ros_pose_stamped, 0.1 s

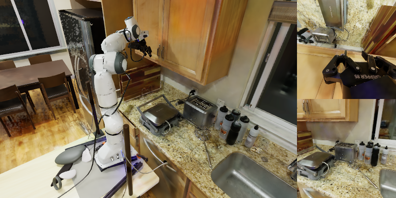R 538 334 580, 47 -5 -88, -6 99 -9, 60. Camera -319 -803 1060, 51 67 -55, 80 -60 0
pose: {position: {x: 0.5376, y: 0.3338, z: 0.5802}, orientation: {x: -0.041, y: 0.970, z: -0.037, w: 0.239}}
gripper: {position: 0.0597}

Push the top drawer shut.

pose: {position: {x: 0.5237, y: 0.3840, z: 0.4445}, orientation: {x: -0.117, y: 0.974, z: -0.074, w: 0.182}}
gripper: {position: 0.0603}
